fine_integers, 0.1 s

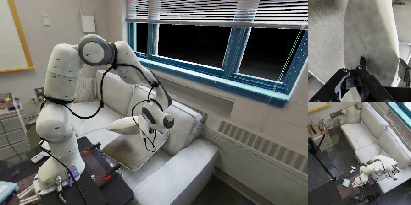R 500 -33 466, 28 78 -57, 23 52 82, 48. Camera -98 -675 1058, 65 62 -44, 71 -70 5
50014,-3278,46598,5100,26138,13858,4836

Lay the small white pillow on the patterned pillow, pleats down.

50572,-2010,42780,4786,24276,15768,918
